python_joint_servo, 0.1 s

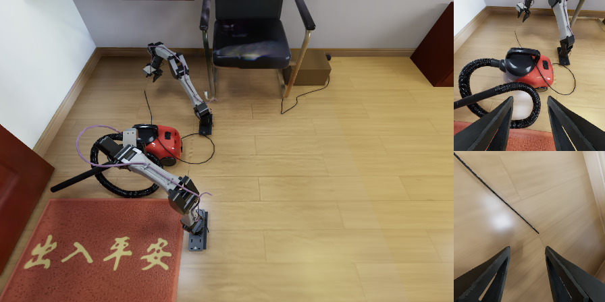R joints -49 137 131 -74 -32 -113, 394 -674 144, 51 22 -83, 81 -45 38, 52. L joints -31 86 96 -62 41 39, 250 74 341, 6 -80 -60, -100 -9 1, 50. Camera -146 661 1146, 0 -57 -82, -100 0 0
right.servo_j([-0.864, 2.385, 2.290, -1.284, -0.564, -1.968])
right.gripper.move(0.052)
left.servo_j([-0.540, 1.503, 1.668, -1.080, 0.714, 0.689])
left.gripper.move(0.050)

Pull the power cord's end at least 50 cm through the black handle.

right.servo_j([-0.871, 2.345, 2.276, -1.301, -0.581, -1.991])
right.gripper.move(0.053)
left.gripper.move(0.051)
